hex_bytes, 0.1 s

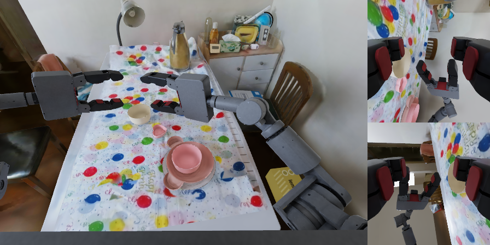R -146 448 636, -82 24 52, 20 97 -12, 106. L -292 451 657, 81 24 54, 21 -97 13, 106. Base. Head 0 45. Camera 604, 0 71 70, 100 0 0

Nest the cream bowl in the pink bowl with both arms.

7FA8728138038047F80007DC77D82A8087F9807000800800800800800
